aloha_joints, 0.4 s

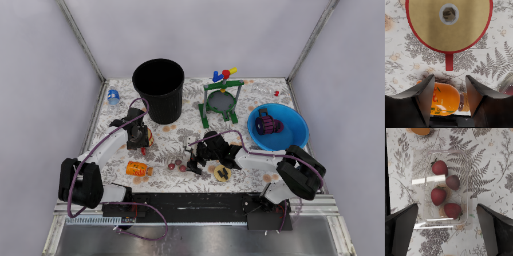R joints 53 84 37 13 -26 -16, 175 32 91, 11 85 -52, 99 -13 -1, 86. L joints -14 77 50 -46 -7 -20, 243 259 87, 33 5 -94, 14 -99 -1, 45. Camera -177 8 961, 51 1 -86, 1 -100 -1
[-0.242, 1.336, 0.872, -0.803, -0.127, -0.354, 0.51, 0.919, 1.472, 0.642, 0.223, -0.447, -0.272, 0.99]

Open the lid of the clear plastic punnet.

[-0.242, 1.336, 0.872, -0.803, -0.127, -0.354, 0.51, 0.948, 1.522, 0.614, 0.308, -0.411, -0.245, 0.99]
